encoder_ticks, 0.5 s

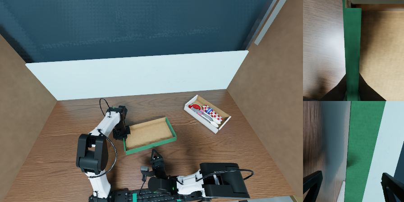R joints 84 87 17 37 69 -62, 187 -12 113, 96 19 -19, 18 9 98, 74. L joints -12 111 85 -75 5 -23, 305 175 93, -19 -3 -98, 20 -98 -1, 8. Camera -45 9 872, 65 -4 -76, -8 -100 -2
2998,3043,2242,2470,2828,1345,74,1908,3308,3013,1193,2099,1790,8

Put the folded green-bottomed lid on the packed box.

2851,3133,2267,2714,2695,1228,74,1908,3308,3013,1193,2099,1791,0
